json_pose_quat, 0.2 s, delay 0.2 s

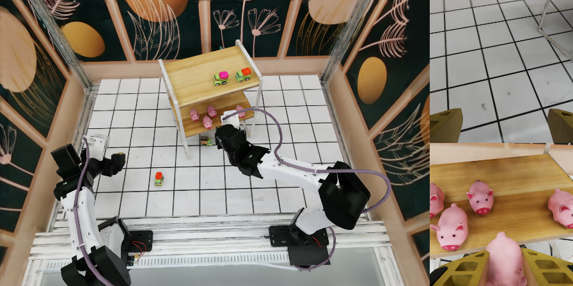R 341 -62 195, 89 14 -43, 16 -99 0, 22. L 262 334 174, 79 -22 -58, -26 -96 2, 67. Camera -178 -9 967, 51 -2 -86, -3 -100 0
{"right": {"position": [0.341, -0.062, 0.195], "rotation": [0.042, -0.842, -0.068, -0.533], "gripper": 0.022}, "left": {"position": [0.262, 0.334, 0.174], "rotation": [0.069, 0.881, -0.113, 0.455], "gripper": 0.067}}

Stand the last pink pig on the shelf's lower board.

{"right": {"position": [0.347, -0.068, 0.202], "rotation": [0.033, -0.841, -0.047, -0.538], "gripper": 0.015}, "left": {"position": [0.262, 0.334, 0.173], "rotation": [0.069, 0.881, -0.113, 0.454], "gripper": 0.068}}
